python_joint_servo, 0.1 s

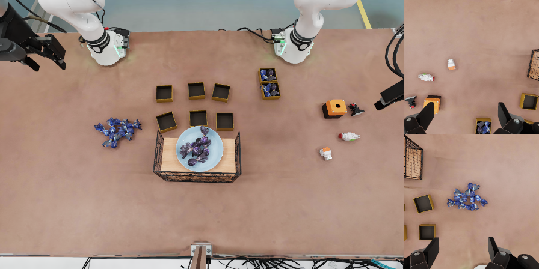R joints 6 -16 7 -106 1 89 10, 449 -406 477, -1 -2 -100, 7 -100 2, 71. L joints 0 1 -1 -91 -4 94 -7, 573 511 460, 4 -9 -100, 12 -99 9, 89. Camera 825 29 934, -35 -2 -94, 0 100 -2
right.servo_j([0.113, -0.272, 0.122, -1.843, 0.024, 1.557, 0.167])
right.gripper.move(0.071)
left.servo_j([-0.002, 0.012, -0.012, -1.593, -0.073, 1.645, -0.125])
left.gripper.move(0.089)

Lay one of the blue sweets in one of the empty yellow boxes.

right.servo_j([0.134, -0.328, 0.156, -1.988, 0.057, 1.660, 0.238])
right.gripper.move(0.065)
